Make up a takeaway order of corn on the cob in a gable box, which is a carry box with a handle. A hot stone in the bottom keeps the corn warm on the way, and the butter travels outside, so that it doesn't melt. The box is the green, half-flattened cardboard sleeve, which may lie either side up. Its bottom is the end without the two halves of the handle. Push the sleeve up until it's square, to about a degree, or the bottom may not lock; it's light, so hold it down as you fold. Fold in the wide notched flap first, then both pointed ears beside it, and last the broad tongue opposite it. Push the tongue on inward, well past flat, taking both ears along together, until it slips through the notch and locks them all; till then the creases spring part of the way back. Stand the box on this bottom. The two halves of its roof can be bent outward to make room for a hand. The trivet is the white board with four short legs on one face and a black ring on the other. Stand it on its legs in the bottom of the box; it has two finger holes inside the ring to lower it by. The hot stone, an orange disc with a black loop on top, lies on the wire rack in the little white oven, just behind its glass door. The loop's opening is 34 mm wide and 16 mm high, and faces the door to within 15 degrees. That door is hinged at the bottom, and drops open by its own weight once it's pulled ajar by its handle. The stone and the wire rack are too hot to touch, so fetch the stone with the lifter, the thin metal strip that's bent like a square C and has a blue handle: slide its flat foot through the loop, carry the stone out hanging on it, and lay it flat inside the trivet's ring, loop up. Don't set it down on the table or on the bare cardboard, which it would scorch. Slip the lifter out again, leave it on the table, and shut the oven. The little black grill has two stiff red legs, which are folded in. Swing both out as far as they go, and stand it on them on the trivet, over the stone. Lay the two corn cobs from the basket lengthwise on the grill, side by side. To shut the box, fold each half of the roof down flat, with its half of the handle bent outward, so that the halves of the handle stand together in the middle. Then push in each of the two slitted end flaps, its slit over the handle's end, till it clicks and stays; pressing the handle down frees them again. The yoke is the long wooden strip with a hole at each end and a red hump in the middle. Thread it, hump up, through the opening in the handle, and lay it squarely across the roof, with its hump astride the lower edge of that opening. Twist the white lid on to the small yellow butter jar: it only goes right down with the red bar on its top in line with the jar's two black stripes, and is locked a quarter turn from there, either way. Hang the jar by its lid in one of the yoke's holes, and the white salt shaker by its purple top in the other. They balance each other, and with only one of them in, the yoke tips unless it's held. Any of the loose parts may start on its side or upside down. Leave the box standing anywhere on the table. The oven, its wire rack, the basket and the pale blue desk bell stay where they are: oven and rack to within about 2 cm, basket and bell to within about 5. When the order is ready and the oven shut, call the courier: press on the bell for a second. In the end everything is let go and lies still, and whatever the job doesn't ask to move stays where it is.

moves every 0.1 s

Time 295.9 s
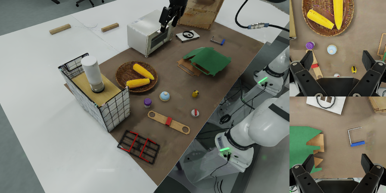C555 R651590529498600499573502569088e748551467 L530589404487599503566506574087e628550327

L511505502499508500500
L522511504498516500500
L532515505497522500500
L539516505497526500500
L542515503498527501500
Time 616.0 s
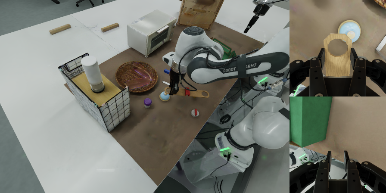C555 R687627486467586462556550566026e803555438 L546653366499600499505501600047e645548311

L520478530500485500490
L521477533500485500490
L522475535501484499490
L525473540501482499490
L520475535501485499490
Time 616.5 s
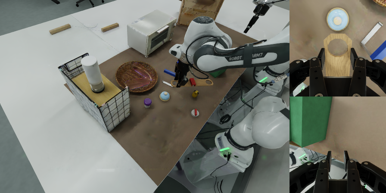C555 R687627486467586462556550566026e803555438 L554648377499600498488501599047e649548310

L520474536501485499490
L522474538501484499490
L525472542501482499490
L520475536501485499490
L521474537501485499490
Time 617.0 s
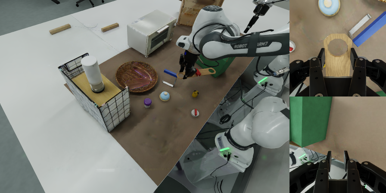C555 R687627486467586462556550566026e803555438 L563643388498600499472501596047e652549311

L522474539501484499490
L525472543501482499490
L521475537501486499490
L523476538501486499490
L524476540501484498490
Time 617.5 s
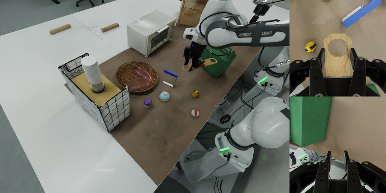C555 R687627486467586462556550566026e803555438 L571638398497600499456500590047e653549312

L528475544501483498490
L522478539500486498490
L524486538500489498490
L523494535500491497490
L523499534500493497490
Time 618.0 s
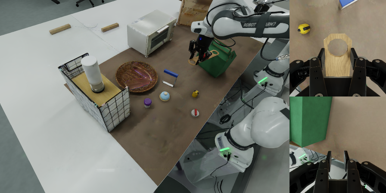C555 R687627486467586462556550566026e803555438 L580635408496600499445499584048e654549313

L518498529501495497490
L515498527501496497490
L513498525501496497490
L512498525502497498490
L511498525502497498490
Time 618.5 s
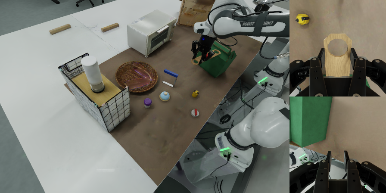C555 R687627486467586462556550566026e803555438 L585637411498600497444501583047e653549314

L510498524502497498490
L509498523502497498490
L508498523502498499490
L508498523502498499490
L507498522502498499490
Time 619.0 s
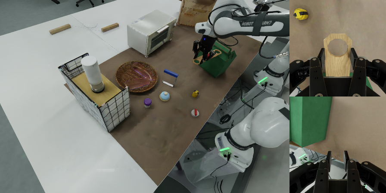C555 R687627486467586462556550566026e803555438 L588638414498600497444501583047e653549315

L505496520502497499490
L503495518502497499490
L502495517502497499490
L502494517502498499490
L502494517502498499490
L502494517502498499490
L502494517502498499490
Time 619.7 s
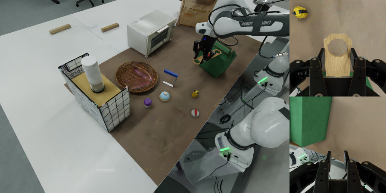C555 R687627486467586462556550566026e803555438 L589639414498600497443501582047e652549316

L502494517502498499490
L501495515502498498490
L500496512
L499498507
L500499503
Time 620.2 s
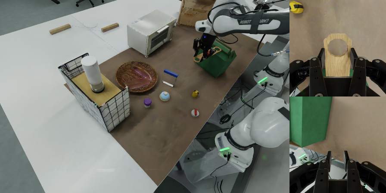C555 R687627486467586462556550566026e803555438 L589638418499600499442500582048e651549317

hold
hold
L500498501
L500498501
hold
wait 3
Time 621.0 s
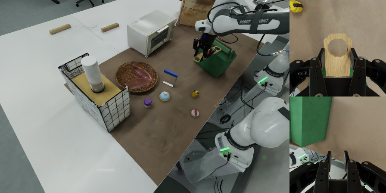C555 R687627486467586462556550566026e803555438 L589638419499600500442500581048e651549317

hold
hold
hold
hold
hold
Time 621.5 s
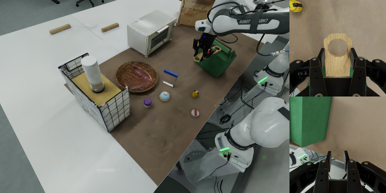C555 R687627486467586462556550566026e803555438 L589638419499600500442500581048e651549317

L500500498
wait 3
L500500499
L500501500
L500502501
L501502502
L510502508
L519501515
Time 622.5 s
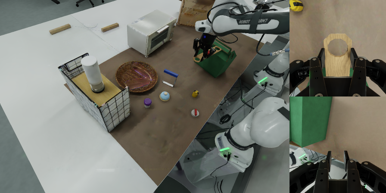C555 R687627486467586462556550566026e803555438 L590638419500600499442501581048e650549318

L527501521
L531501523
L532501524
L531501524
L531501524
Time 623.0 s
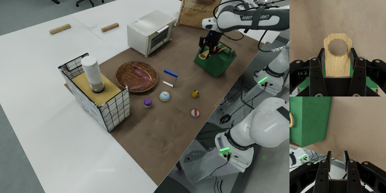C555 R687627486467586462556550566026e803555438 L601638427499600499442500581048e650549320

L530501523
L521501517
L519500515
L517500514
L517500514
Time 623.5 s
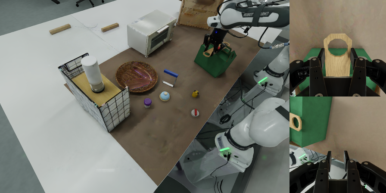C555 R687627486467586462556550566026e803555438 L610638433500600500442500581048e649549322

L513501511
L511501509
L509501508
L508501507
L507500505
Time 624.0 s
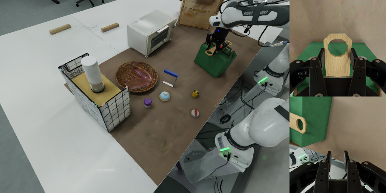C555 R687627486467586462556550566026e803555438 L614638437501600500441501581048e648549323

L506500505
L506500505
L507501506
L506501505
L504501504
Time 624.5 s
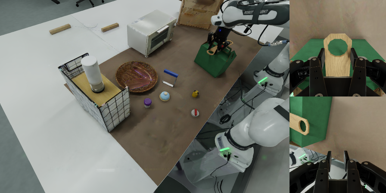C555 R687627486467586462556550566026e803555438 L617638438501600500441501581048e648549324

L501501502
hold
hold
hold
hold
L498500500
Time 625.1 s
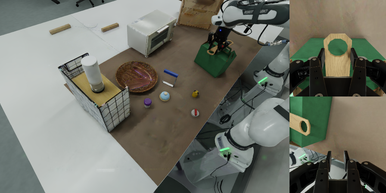C555 R687627486467586462556550566026e803555438 L617638439501600500441501581048e648549325

L498500500
L498500500
L498500500
L498500500
hold
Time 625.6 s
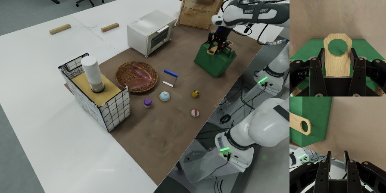C555 R687627486467586462556550566026e803555438 L617638439500600499442500581048e648549325

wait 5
L499502499
L499503499
L499505499
L499506499
L499508499
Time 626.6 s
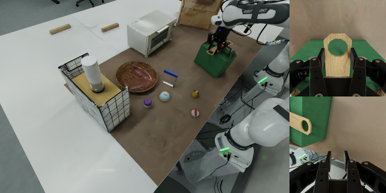C555 R687627486467586462556550566026e803555438 L617639439500600499442501581048e647549325

L499509499
L500511499
L500512499
L499510500
L499508501
